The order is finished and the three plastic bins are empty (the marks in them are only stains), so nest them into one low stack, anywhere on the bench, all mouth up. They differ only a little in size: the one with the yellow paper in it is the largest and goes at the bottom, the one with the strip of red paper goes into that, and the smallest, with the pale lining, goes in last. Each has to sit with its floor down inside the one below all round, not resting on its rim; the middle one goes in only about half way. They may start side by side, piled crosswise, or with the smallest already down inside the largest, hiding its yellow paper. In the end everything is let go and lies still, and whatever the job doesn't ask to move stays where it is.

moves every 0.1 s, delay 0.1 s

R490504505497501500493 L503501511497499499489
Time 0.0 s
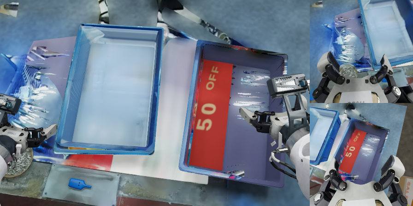C567 R559670318486560578599503516126e614670221 L418689320522559578596499474126e413681201

R479507509494502500493 L506502522493497498489
R470509513493502501484 L510501532492497497472
R467509515492502501488e484491542 L511500536491497497478
R469509513492502501493e486487538 L510500533491497498487
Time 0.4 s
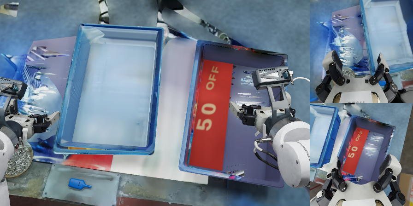C567 R550674323488568572599506511109e609670232 L422691330520568571598493479098e413680213

R471508514493502500487 L510499534492497497477e491487543
R468510514492502501488 L511501535491497496479e491483543
R469509514492502501493 L508502532491498498486
R470509515493503501487 L510501532492498497478
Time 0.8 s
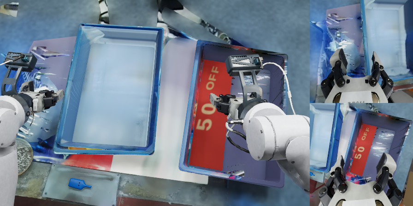C567 R538678329489576564599509507097e602665246 L426692343520576562598487484076e413674231

R469510515492503500488 L510502534491497496480
R470510513492502500492e479481528 L511502532491498496487e500475540
R472508515493502500487 L508500525494498497488e496476530
R470510515492503501488 L503500519495498499489
